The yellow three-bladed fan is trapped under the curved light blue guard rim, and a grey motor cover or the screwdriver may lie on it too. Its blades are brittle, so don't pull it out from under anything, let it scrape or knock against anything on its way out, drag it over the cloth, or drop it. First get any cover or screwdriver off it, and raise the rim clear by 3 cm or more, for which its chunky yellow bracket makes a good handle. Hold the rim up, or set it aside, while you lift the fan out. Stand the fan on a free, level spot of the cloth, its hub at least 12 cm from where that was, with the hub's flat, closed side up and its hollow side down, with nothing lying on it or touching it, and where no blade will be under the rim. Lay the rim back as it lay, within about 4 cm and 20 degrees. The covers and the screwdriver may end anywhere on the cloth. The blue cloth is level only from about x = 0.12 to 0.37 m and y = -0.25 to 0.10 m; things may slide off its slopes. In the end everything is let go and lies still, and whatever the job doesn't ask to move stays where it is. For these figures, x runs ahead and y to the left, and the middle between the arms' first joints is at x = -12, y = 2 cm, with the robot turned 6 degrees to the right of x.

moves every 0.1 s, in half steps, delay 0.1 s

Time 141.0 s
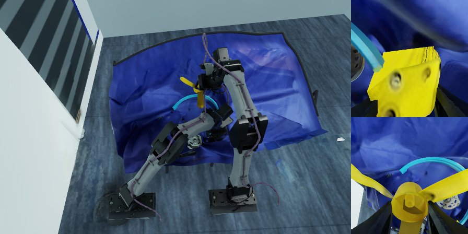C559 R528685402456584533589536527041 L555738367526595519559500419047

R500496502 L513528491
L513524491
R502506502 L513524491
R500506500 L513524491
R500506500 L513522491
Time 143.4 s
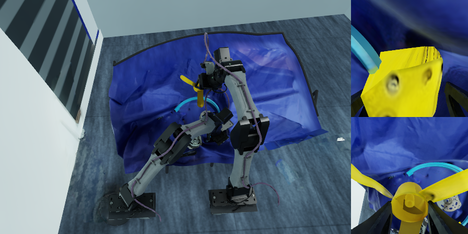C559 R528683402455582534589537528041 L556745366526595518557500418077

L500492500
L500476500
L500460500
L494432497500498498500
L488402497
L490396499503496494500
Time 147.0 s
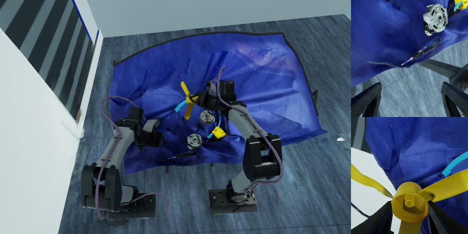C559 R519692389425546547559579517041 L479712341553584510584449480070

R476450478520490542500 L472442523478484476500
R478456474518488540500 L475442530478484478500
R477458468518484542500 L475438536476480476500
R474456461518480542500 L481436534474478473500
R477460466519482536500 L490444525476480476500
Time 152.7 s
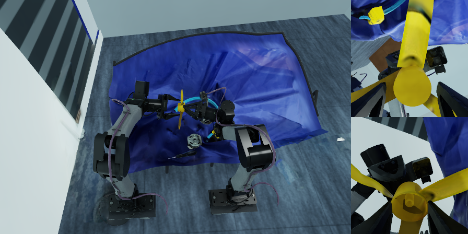C559 R508687374403496523504595532041 L506686373594533513510440579059

L500506504504496504500
L500506504504496504500
L500506504504496504500
L500506504
L498506504
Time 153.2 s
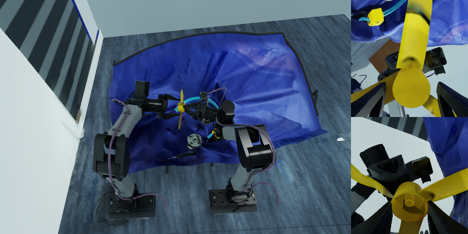C559 R508687374403496523504595532041 L506686374593534515510439578059

L498504502
hold
hold
hold
hold
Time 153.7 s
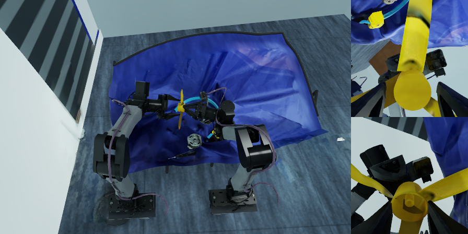C559 R508687374403496523504595532041 L505687374593534516510438578059

L500500500500500500495
L500500500500500500495
L500500500500500500492
L500500500500500500492
L500500500500500500492
L500500500500500500492
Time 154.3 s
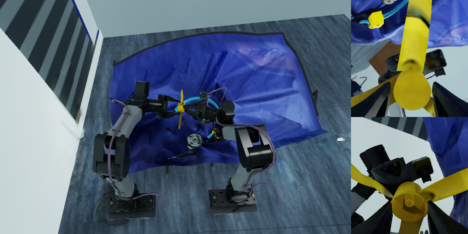C559 R508687374403496523504595532041 L505687374593534516510438578046

L500500500500500500492
L500500500500500500492
L500500500498500500492
L500500500498500500495
L500500500500500500495
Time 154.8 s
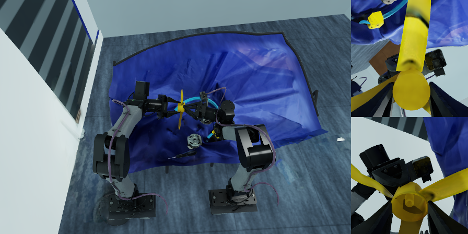C559 R508687374403496523504595532041 L505687374593534516509438578039

L500500500500500500506
hold
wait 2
R500500502500500500518
R500500502500500500518
R500500502500500500512
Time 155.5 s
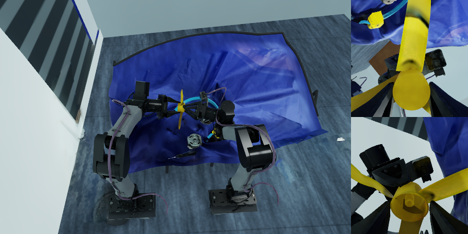C559 R508687374403496523504595532052 L505687374593534516509438578039

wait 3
R516500500
R532500497
R559498493500502500500 L500504500498500504500
R581498490500504500500 L500508500495498508500
R576494485 L500508500493498507500
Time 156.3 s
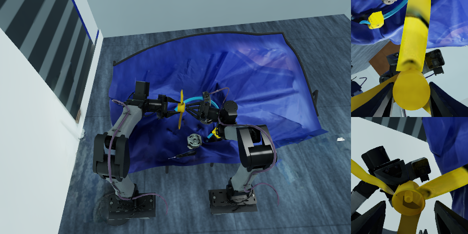C559 R513687374403496525504595532058 L505687374592535516510439579039

R573488477502510496500 L500516502490494517500
R573484473505516492500 L502522502487490527500
R573482469505528486500 L502530504482488537500
R573486475504536482500 L498540504480486544500
R566500480498542480500 L493548505477486548500
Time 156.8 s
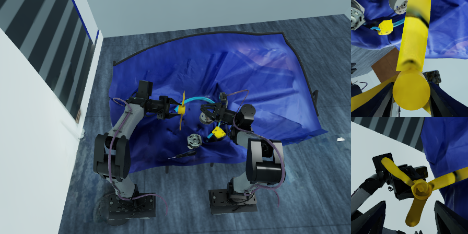C559 R529681371407497537512592538058 L506690373586548517513446583039

R568514486492544477500 L490562503473484552500
R571524491485546472500 L488572503473484556500
R573528491481546470500 L486574499472484558500
R573522489479542466500 L484570500474486558500
R574514487479538462500 L482568500476486560500
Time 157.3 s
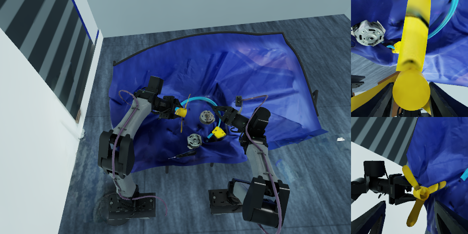C559 R542676366422509561537586535058 L507696373567572516521460589039

R564516486479530464500 L478568500480486560500
R554520483479524468500 L476568496482488563500
R536526485480516480500 L474566494484490563500
R523524488483510488500 L474564498486490565500
R513518491488504495500 L472562497488492565500
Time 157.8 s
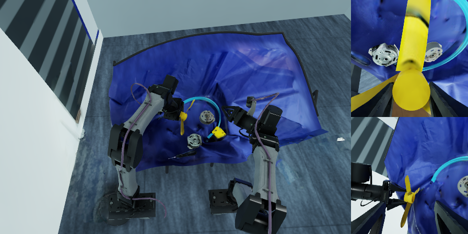C559 R553676364438529573560578520058 L507706373536593513529476593039

R509506495492502497500 L470562495490494565500
R506498499 L469560493492496566500
R506494501 L467558493494496568500
R506494503 L466556495498498568500
R504496502 L466554495500500568500
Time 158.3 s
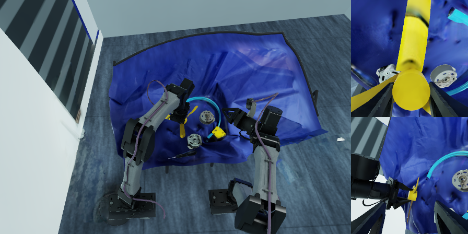C559 R553677363439532572561577518058 L507713373507599512535486593039

L464552495502502568500
L462548496504504569500
L462548498503504558500
L462544498501504548500
L464540499500502540500
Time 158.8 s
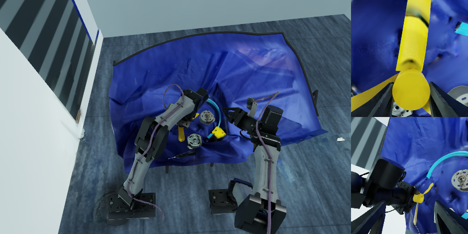C559 R554677364439532572561577517058 L507722373477596516541495591039

L468534499501502534500
L472530495497502528500
L474532494496502524500
L474536494496500522500
L477542492494500522500
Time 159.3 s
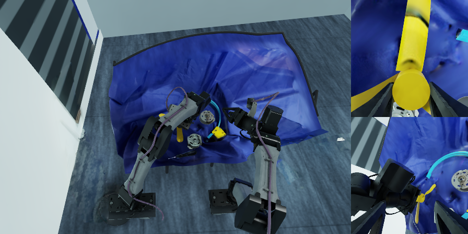C559 R554677364439532572561577517058 L505724374468593519542496591039

L479544492494500520500
L481542492494502520500
L479534492494502518500
L480528494494502518500
L481526492494500518500
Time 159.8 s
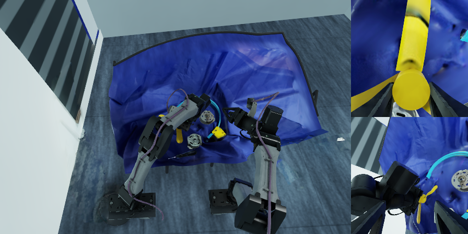C559 R554677364439532572561577517058 L505727374467592519542496591039

L479524492494500518500
L479524492494502518500
L483520492495502514500
L485512493495500510500
L489504493495500508500
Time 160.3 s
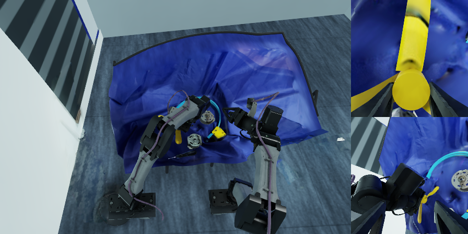C559 R554677364439532572561577517058 L503730373462591518542500591039

L493500493
L496498496
hold
L504496502
L504496502
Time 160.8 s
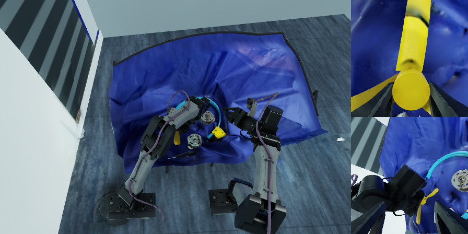C559 R554677364439532572561577517058 L502731372459590516543503590039

L506496505
L506498505
L504498502
hold
hold
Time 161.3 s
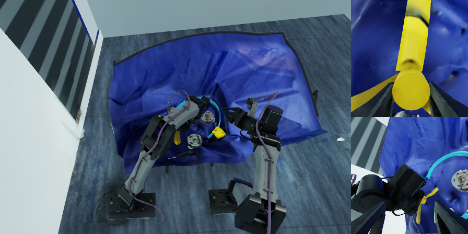C559 R554677364439532572561577517058 L502730373460590517542502591039

hold
L500508500
L502512500
L502518500
L502524500
L502524500
L500526500
L502526500
L502524500
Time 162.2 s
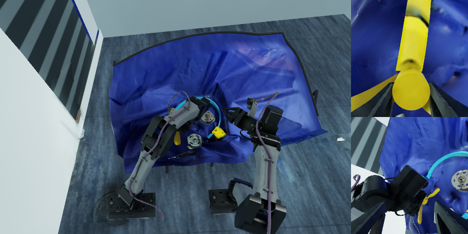C559 R554677364439532572561577517058 L502732373459590517542502591039

L502526500
L500528500
L500526498
L500526500
L502526500
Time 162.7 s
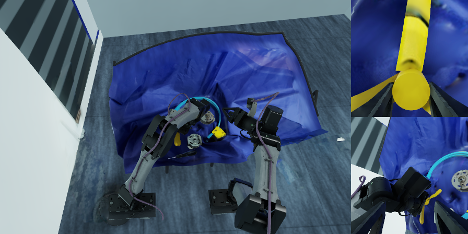C559 R554677364439532572561577517058 L502736373459590517542502591039

L502524500
L500524500
L500524498
L500522498
L500522498
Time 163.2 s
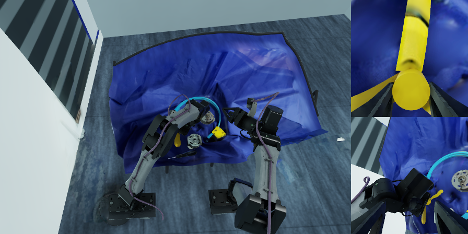C559 R554677364439532572561577517058 L503738373459590517542502591039

L500520500
L500520500
L500520498
L500520498
L498520498
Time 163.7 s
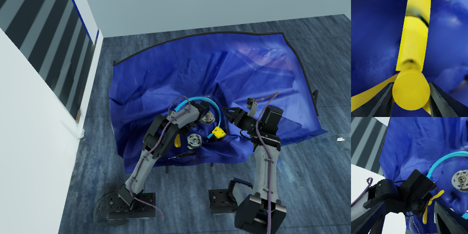C559 R554677364439532572561577517058 L503740373460590517542502591039

L500520498
L498520498
L498520498
L498516498
L498516498
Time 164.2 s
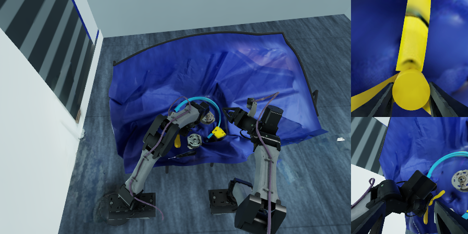C559 R554677364439532572561577517058 L503741373459590517542502591039

L498516498
L498516498
L498516498
L500500500
L500500500500500500500
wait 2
L500500500500500500516
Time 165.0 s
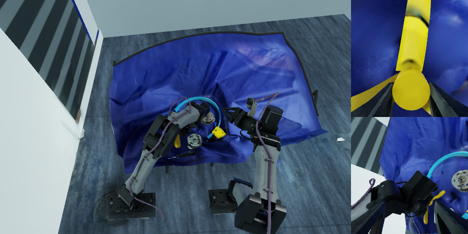C559 R554677364439532572561577517058 L503741373459589518543502590039

L500500500500500500516
L500500500500500500510
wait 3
L500488500
L500476500
L496444498
L494414497
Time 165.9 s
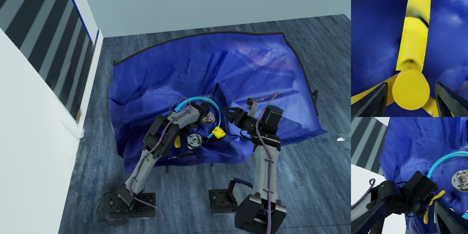C559 R554677364439532572561577517058 L503741373459589518543502590054

L482386496
L467366491
L449362483
L436368480
L438398480
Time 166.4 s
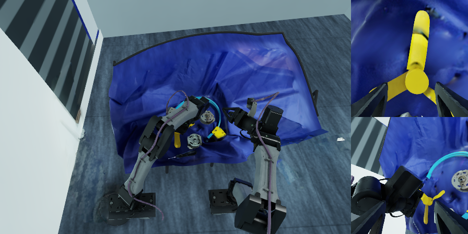C559 R554677364439532572561577517058 L499726371459589518543502590054

L446428479
L467456485
L479468490
L486470495
L488468497
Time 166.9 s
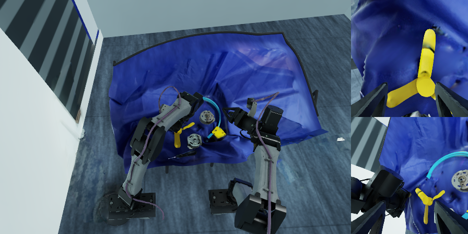C559 R554677364439532572561577517058 L493719369459589517542503590054

L488468497
L488468497
L490470499
L492478499
L496490500
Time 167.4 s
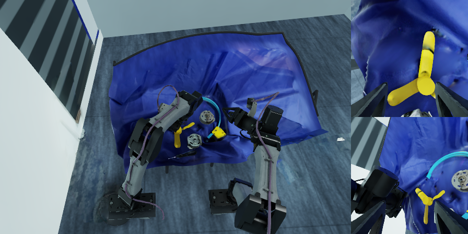C559 R554677364439532572561577517058 L492716369459590518543502590054

hold
hold
hold
hold
hold
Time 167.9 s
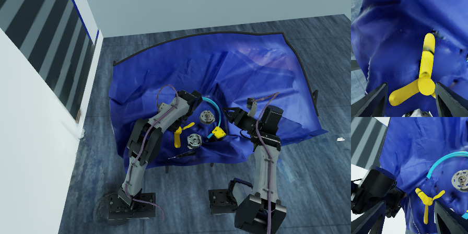C559 R554677364439532572561577517058 L491715368459589518543502590054

hold
hold
hold
hold
hold
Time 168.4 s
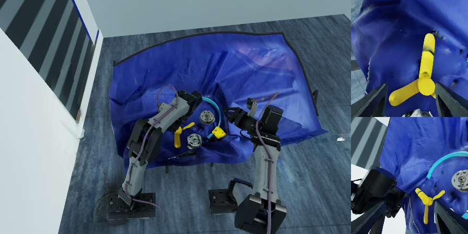C559 R554677364439532572561577517058 L491715368459589518543502590054

hold
hold
hold
hold
hold
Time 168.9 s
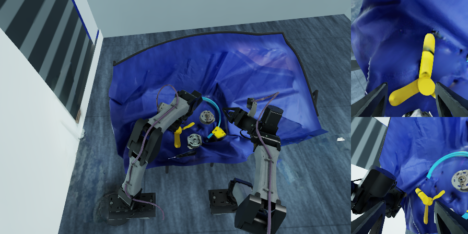C559 R554677364439532572561577517058 L491715368459589518543502590054

done
